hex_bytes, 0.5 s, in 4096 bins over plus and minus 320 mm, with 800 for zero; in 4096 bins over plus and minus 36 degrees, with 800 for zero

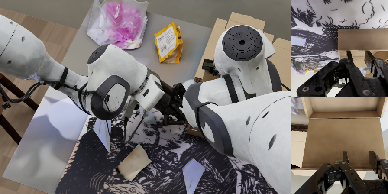R 223 796 457, 16 93 34, -95 5 30, 40. L 135 901 380, 74 64 -21, 28 0 96, 28. Camera 960, 0 90 44, 100 0 0

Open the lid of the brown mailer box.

7A38008367C78E08018B8800800800800800800AE2
